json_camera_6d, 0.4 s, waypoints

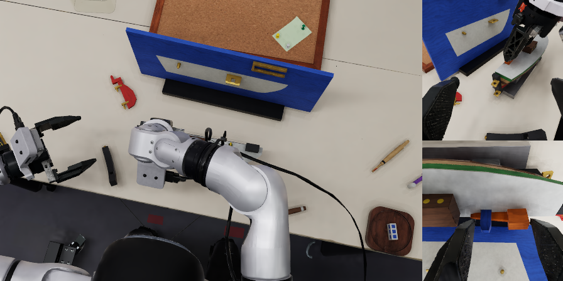R -87 -14 867, 7 -8 99, -98 -18 5, 51. L -232 0 808, 89 -35 31, 43 87 -24, 81. Camera 940, 0 -26 -96
{"right": {"position": [-0.087, -0.014, 0.867], "rotation": [-0.180, 0.979, 0.094, -0.981, -0.185, 0.052], "gripper": 0.051}, "left": {"position": [-0.232, 0.000, 0.808], "rotation": [0.185, -0.341, -0.922, 0.425, 0.873, -0.238], "gripper": 0.081}}

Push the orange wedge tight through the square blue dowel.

{"right": {"position": [-0.087, -0.014, 0.870], "rotation": [-0.180, 0.979, 0.095, -0.981, -0.186, 0.052], "gripper": 0.048}, "left": {"position": [-0.232, 0.000, 0.808], "rotation": [0.185, -0.341, -0.922, 0.425, 0.873, -0.237], "gripper": 0.082}}
